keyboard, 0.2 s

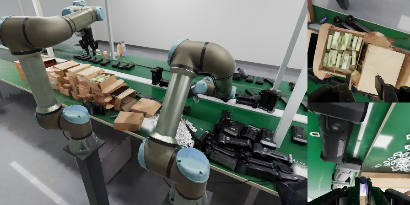R 146 628 1136, -73 62 28, -35 1 -94, 13. L -439 319 1252, 3 100 8, -96 1 27, 44. Camera 710, 0 49 87, 100 0 0

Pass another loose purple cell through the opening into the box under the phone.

R> a58 r7 s6 i1 e3 j2 x13
